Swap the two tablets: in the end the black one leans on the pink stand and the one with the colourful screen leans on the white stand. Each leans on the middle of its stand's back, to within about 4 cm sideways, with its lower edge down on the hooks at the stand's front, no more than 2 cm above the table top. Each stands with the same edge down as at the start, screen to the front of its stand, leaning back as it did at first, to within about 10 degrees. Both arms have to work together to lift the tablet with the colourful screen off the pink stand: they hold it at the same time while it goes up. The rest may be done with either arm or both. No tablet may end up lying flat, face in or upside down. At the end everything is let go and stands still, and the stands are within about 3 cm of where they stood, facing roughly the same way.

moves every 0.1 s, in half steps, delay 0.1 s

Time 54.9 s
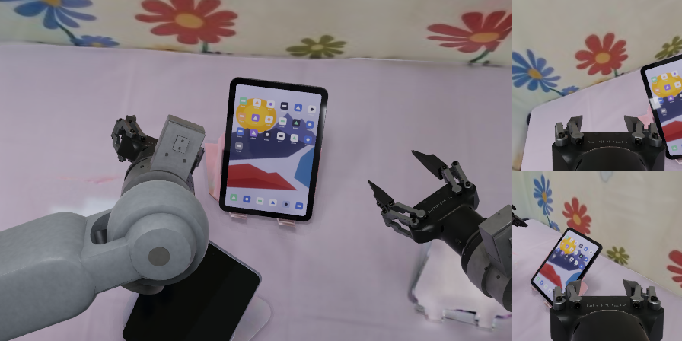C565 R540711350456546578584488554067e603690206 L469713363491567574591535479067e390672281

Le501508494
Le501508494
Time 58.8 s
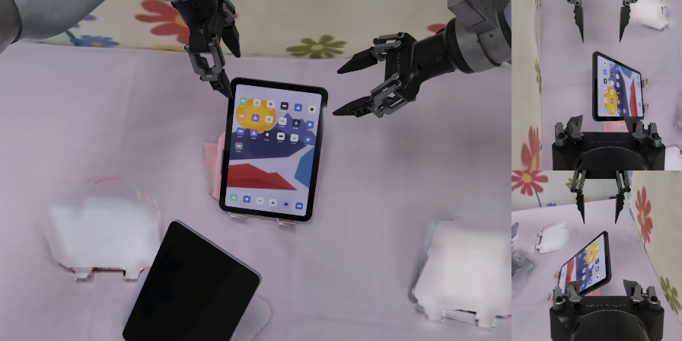C565 R524714377424565506515508599067e595660285 L493712381530594486485491402067e434610316

R444554504 L521570493
R450546500500498500486e475506513 L517562492500500500488
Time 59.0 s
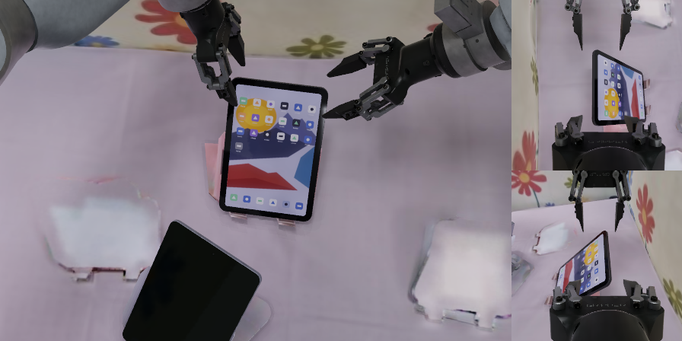C565 R520719377424564506515508598067e592661286 L494718380529595486485490402067e436613316

R466532500500500500486e485500510 L513542494500500500488e500538502
R488502487500500498475 L503502488502500500476e472502499
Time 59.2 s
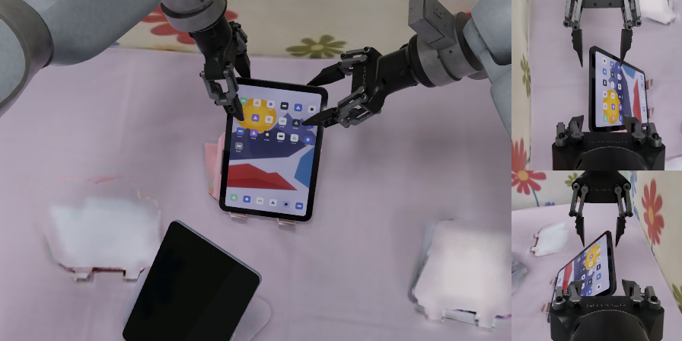C565 R514723377424564506515509599059e590662287 L496724379529595486484490402060e437617317

R490474469500500500482 L500474470500498498482
R493464461500500502484 L497462460500500498483
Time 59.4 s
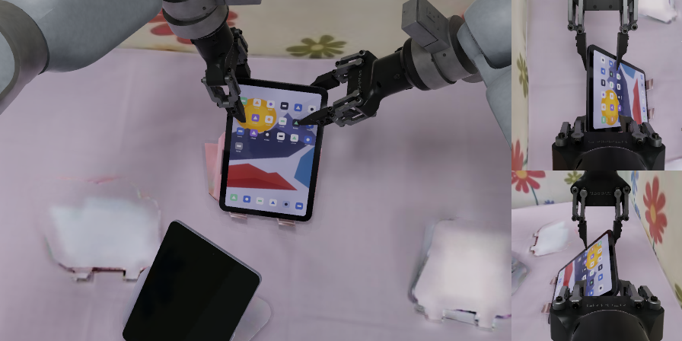C565 R513723375424565506515509598045e591662286 L496724377529595486485490402047e434617316

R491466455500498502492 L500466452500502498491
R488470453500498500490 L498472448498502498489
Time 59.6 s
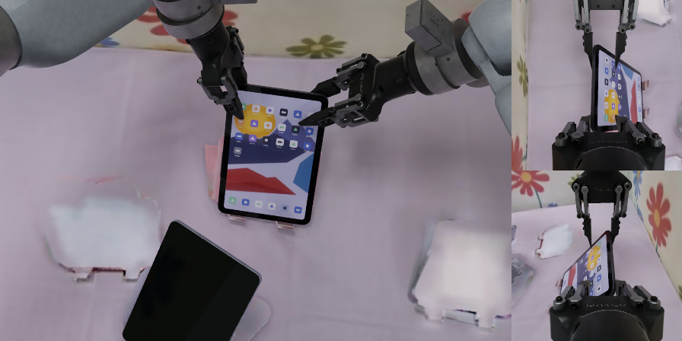C565 R513719371424565506515509598036e596663283 L495720374529595487485491401037e429612316

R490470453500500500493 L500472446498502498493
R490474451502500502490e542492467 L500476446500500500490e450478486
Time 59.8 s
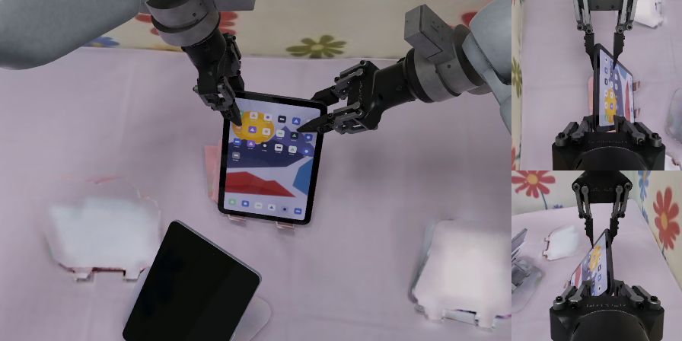C565 R512716367424565506515509598030e599663279 L494717369529595487485491402031e424609314

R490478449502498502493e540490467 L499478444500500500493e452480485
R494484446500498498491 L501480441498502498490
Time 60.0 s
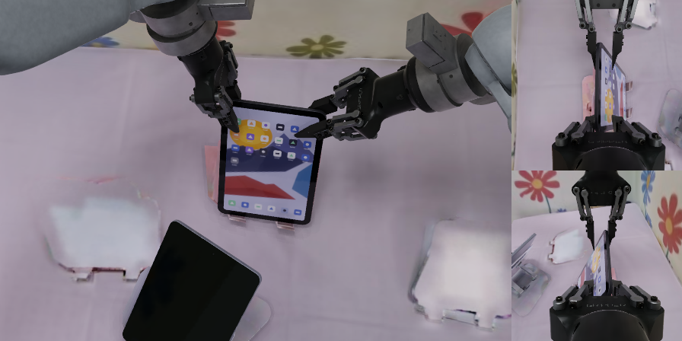C565 R511714362424564506515509598025e604662276 L494715364529595487486491401025e419606313

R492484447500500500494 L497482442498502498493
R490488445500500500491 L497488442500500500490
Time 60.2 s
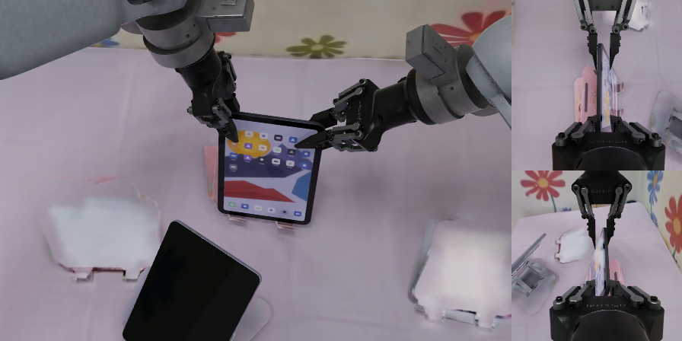C565 R511712357424565506515509598020e607662273 L493713359529595487485491402020e415604311

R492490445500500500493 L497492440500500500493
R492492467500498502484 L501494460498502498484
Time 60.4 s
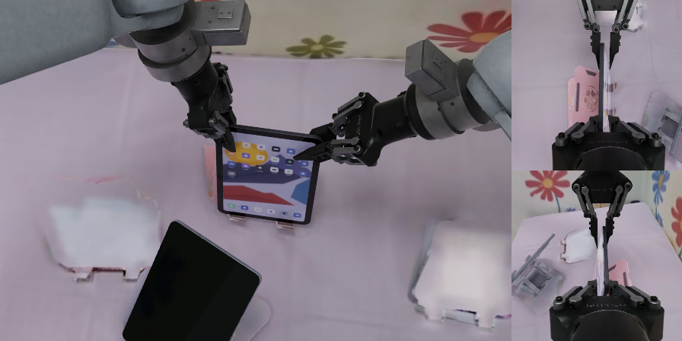C565 R510711352424565506515509598014e610662269 L492712354529595487486491401014e412602310

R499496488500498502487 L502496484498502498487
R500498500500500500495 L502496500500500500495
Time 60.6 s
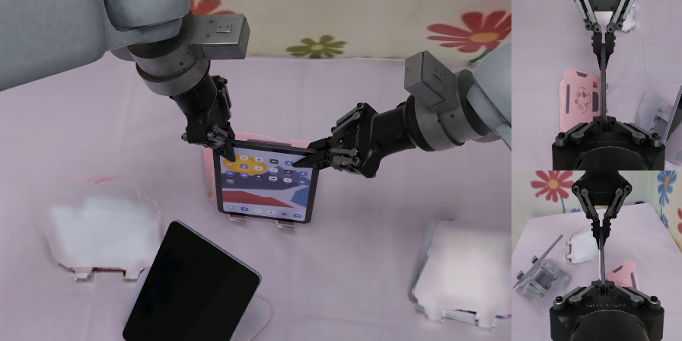C565 R509711349424565505515509599006e611663267 L492712350529595486485490402006e410602309

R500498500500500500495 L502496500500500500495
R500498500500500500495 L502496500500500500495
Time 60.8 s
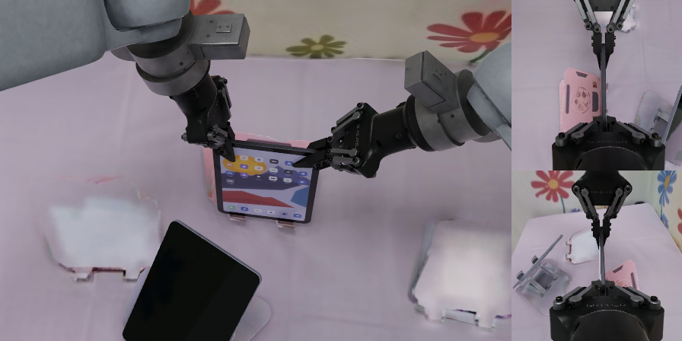C565 R509711349424565505515509599006e611663267 L492712351529595486485490402006e410601309

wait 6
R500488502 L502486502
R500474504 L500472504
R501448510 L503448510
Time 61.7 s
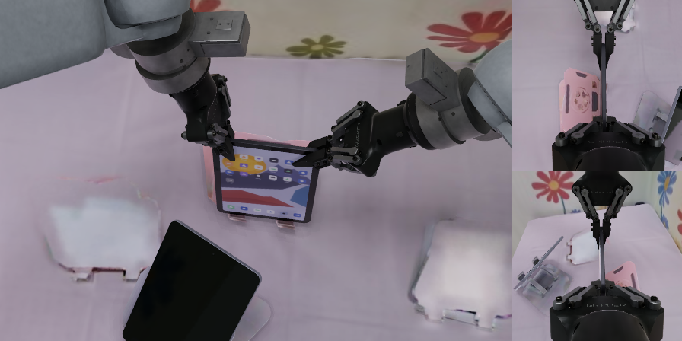C565 R509709349424565505514509599006e611662268 L492710351529595486485490402006e410600309

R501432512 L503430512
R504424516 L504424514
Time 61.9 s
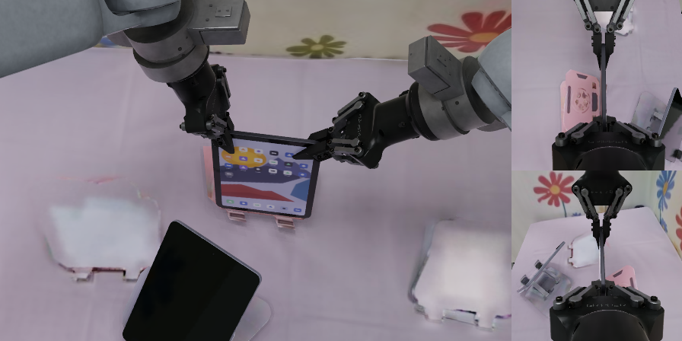C565 R509703349424565505514510598006e611660269 L492705351529595486485489402006e410598308

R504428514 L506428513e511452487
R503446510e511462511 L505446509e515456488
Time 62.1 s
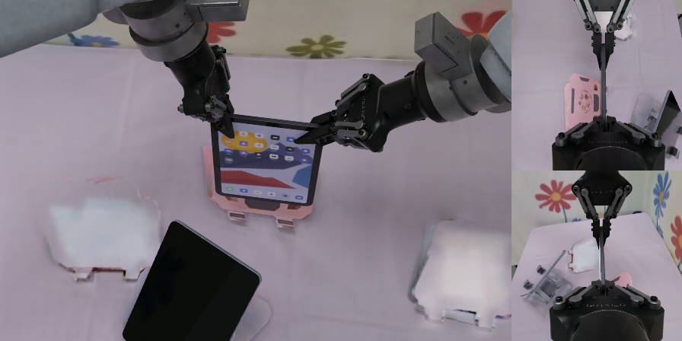C565 R510696351424565505514509599006e612657271 L493697352529595486485490402006e410594307

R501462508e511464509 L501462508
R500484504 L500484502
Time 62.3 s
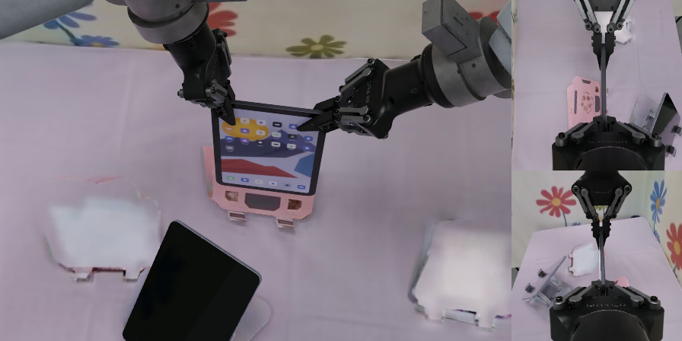C565 R510691352424564505515509599006e613654272 L493692353529595486485490402006e412590306

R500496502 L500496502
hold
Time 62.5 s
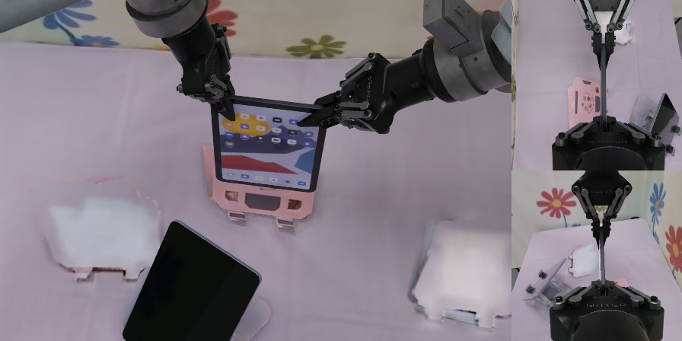C565 R510689352424565505514509599006e613652272 L493690354529595486485490402006e412589305

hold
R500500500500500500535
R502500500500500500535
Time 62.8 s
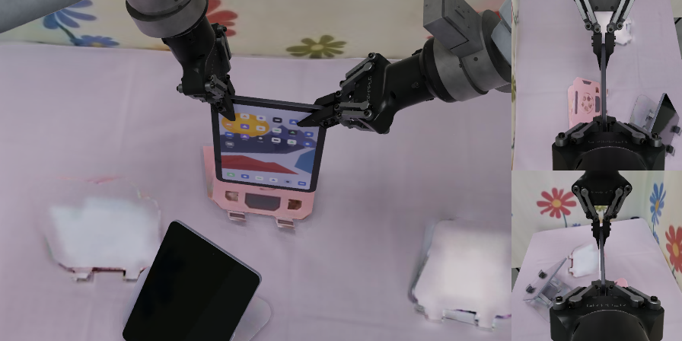C565 R510689352424565505514509599009e613652272 L493690353529595486485490402006e412589305

R514488500500500500528
R526476499500500500509 Le512484497
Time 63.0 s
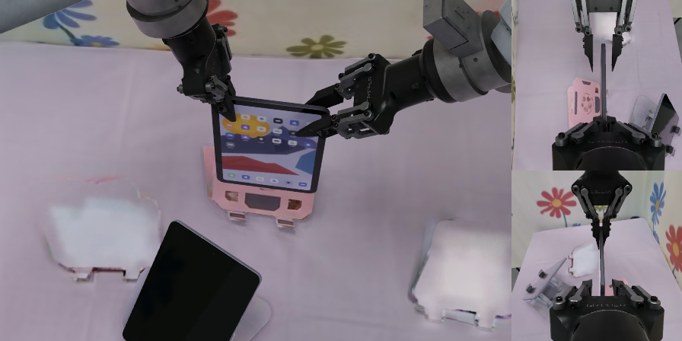C565 R510689352424565505514509599035e613652272 L493690353529595486485490402006e412588305

R545460491496504500500e532454482 L489504505500502500495e509482495
R560452483490506501500e539444475 L473504511502506502495
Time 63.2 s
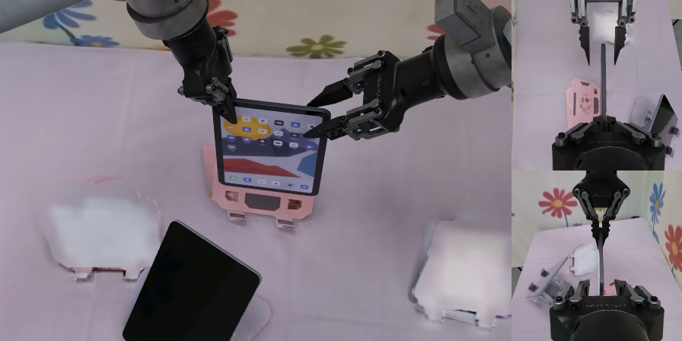C565 R513686351424564505515510598039e615649271 L493691353529594485484490402006e413587305

R531496458473510497500 L438514521500510500495
R486540433458512499500 L409522531500512500495
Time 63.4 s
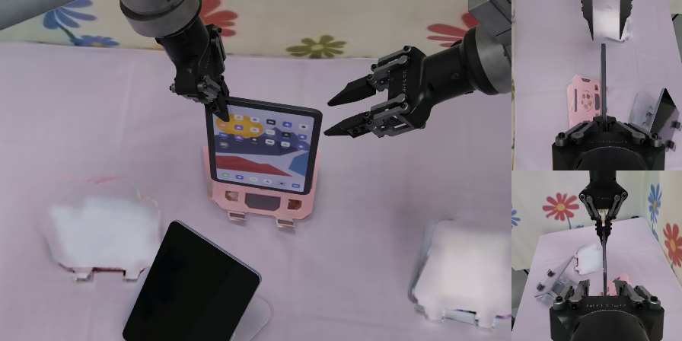C565 R519682348424565503518516597039e619645269 L490691354529595485481490402006e412587305

R454572413452512500500 L388532541498510502495
R454580413454516499500e517406508 L390530537496514500495
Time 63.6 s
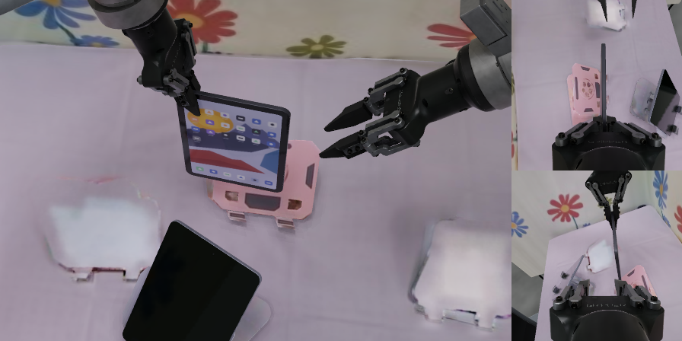C565 R515686341423563496522532592039e620642268 L479694358527595483476490404006e409589304

R463586410455520495500 L388528539498516500495e472538503
R463588408457522495500 L384528542498518500495e476542505
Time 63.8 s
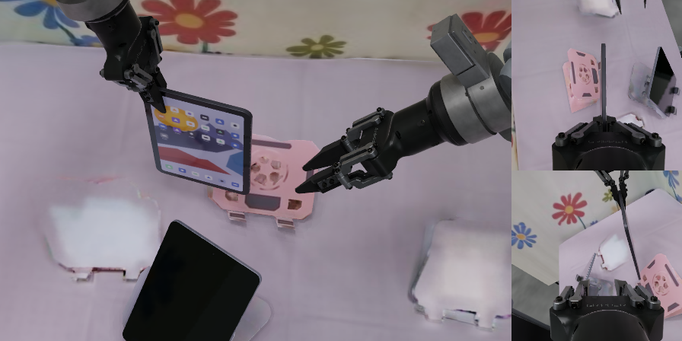C565 R510694334422562491528547584039e621634269 L468697361526595480469488406006e407592305

R462578412461520496500e500478504 L400526540500512498495
R466568419466518498500e498494502 L410524541502506500495
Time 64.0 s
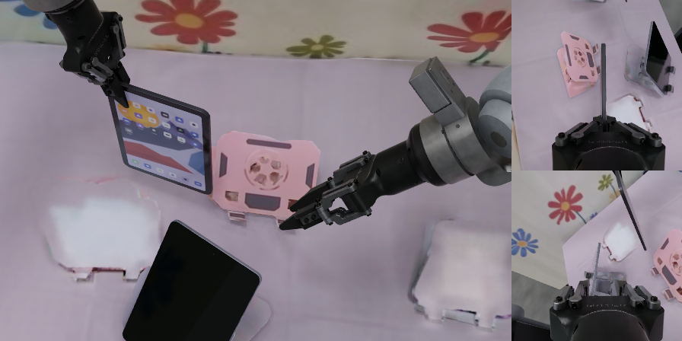C565 R505702325421561489535559572039e622631269 L456700364524594477463488408006e405597305

R475546444478512499500 L433516530
R481532460486506500500 L456512521502500502495
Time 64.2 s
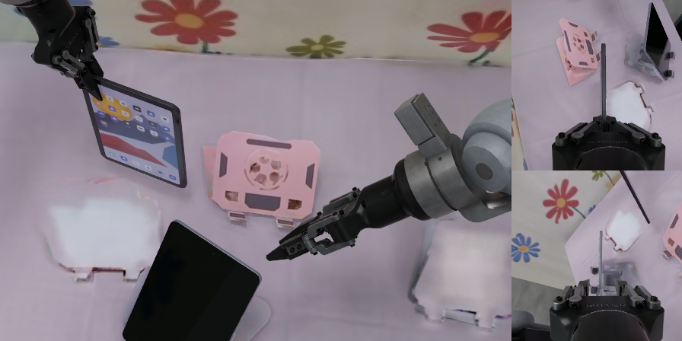C565 R502709319421560487540566563039e621630269 L448702368524594477461488409006e403600306

R490514481492504501500 L481504512
R497506492e497488506 L495502505
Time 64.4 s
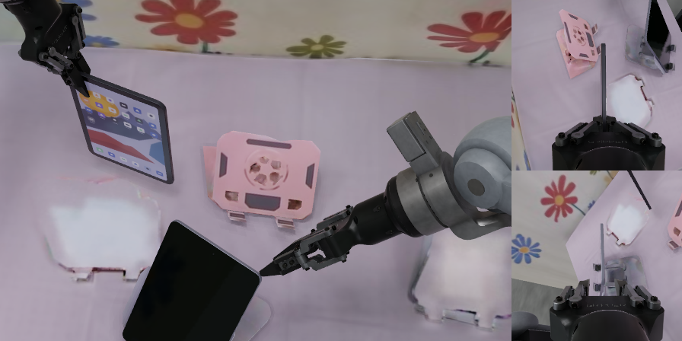C565 R501711316421560487542569560039e621631269 L444703370523595478461488409006e403601306

Re497486506
hold
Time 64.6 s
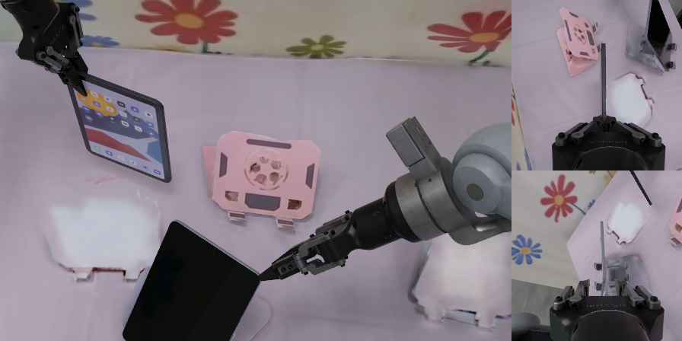C565 R501712315421559486542569559039e621631269 L444704370523595478461489409006e403601306

hold
hold
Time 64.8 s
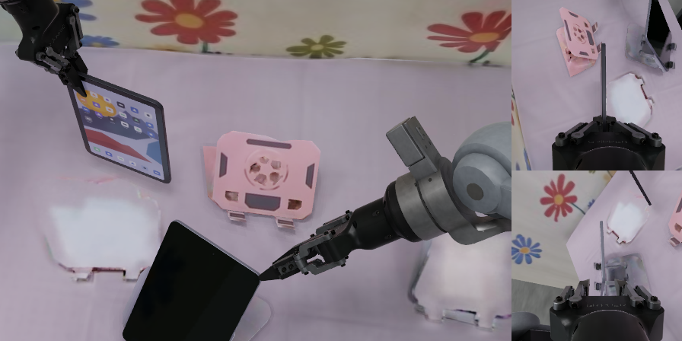C565 R501712315421559486542569559039e621630270 L444704370523595478461488409006e403601306

hold
hold
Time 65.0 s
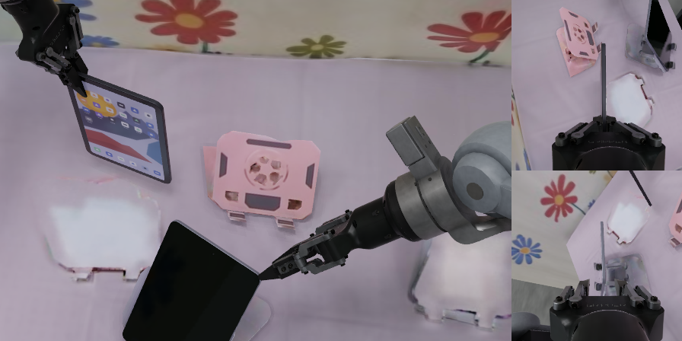C565 R501712315421559486542569559039e621630270 L444704370523595478461488409006e403601306

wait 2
R492510499
R481518496502498500500
R459534491e472496537
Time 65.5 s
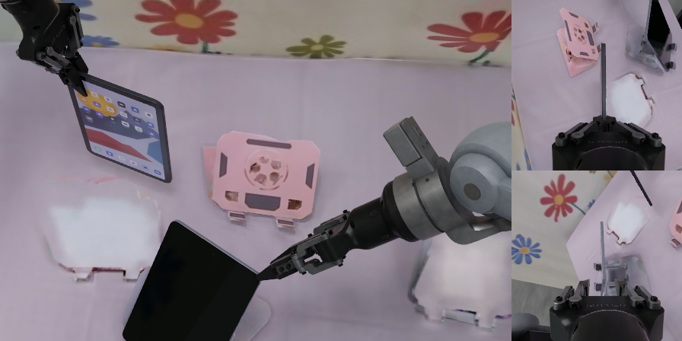C565 R500712315421559486541569559039e620630271 L444704370523595478461489409006e403601306

R442546487e461500549
R454542485498498498481
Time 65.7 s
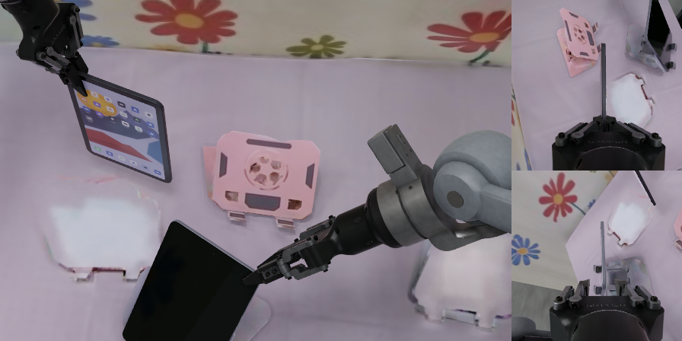C565 R495716314420559487541569560039e618631274 L444704370523595478461489409006e403601306

R467530490498500498481
R484516498500502498466
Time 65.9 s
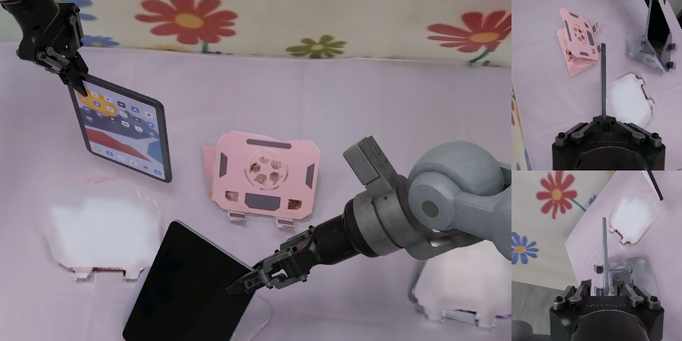C565 R490720313421560486541569560029e615632278 L444704370523595478461489409006e403601306

R494504497500500500476e491488511
R498498500500500502488e495486509
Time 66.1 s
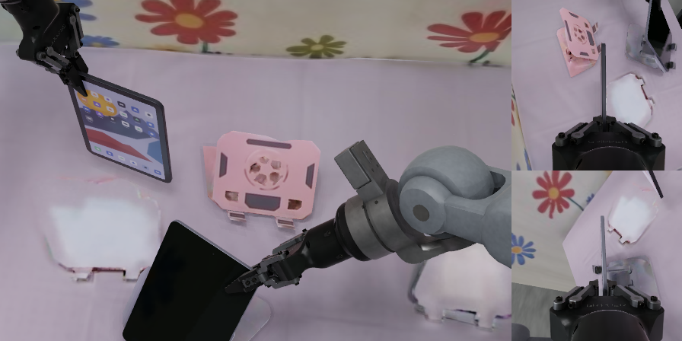C565 R489722313421560486542569559009e613632279 L444704370523595478461489409006e403601306

R500498500500500500495
R500498500500500500495
